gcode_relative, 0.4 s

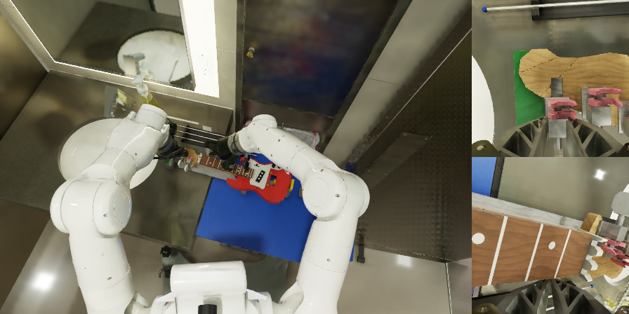R 537 27 98, 17 60 -78, -5 80 60, 0. L 533 165 95, 17 -6 -98, -33 -94 0, 14. Camera 40 -39 1083, 44 -2 -90, -2 -100 1

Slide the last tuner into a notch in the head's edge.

T2 G91 G1 X2.5 Y-0.4 Z-0.4 A0.1 B-0.2 C0.0 S0.0
